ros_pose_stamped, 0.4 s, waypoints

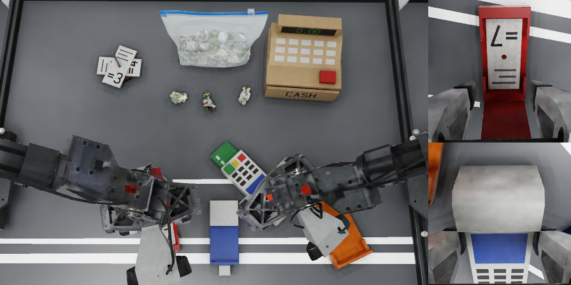R -23 -107 16, 13 15 -98, -70 72 2, 55. L -72 88 78, -2 0 -100, -21 98 0, 48. Camera -158 -16 826, 28 1 -96, 0 -100 -1
right_pose: {position: {x: -0.0233, y: -0.1075, z: 0.0162}, orientation: {x: -0.373, y: 0.922, z: 0.045, w: 0.088}}
right_gripper: {position: 0.0549}
left_pose: {position: {x: -0.0722, y: 0.0882, z: 0.0777}, orientation: {x: 0.107, y: -0.994, z: -0.001, w: 0.011}}
left_gripper: {position: 0.0480}

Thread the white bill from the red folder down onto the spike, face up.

right_pose: {position: {x: -0.0233, y: -0.1075, z: 0.0162}, orientation: {x: -0.373, y: 0.923, z: 0.044, w: 0.087}}
right_gripper: {position: 0.0143}
left_pose: {position: {x: -0.0717, y: 0.0915, z: 0.0542}, orientation: {x: 0.102, y: -0.995, z: -0.009, w: 0.001}}
left_gripper: {position: 0.0487}
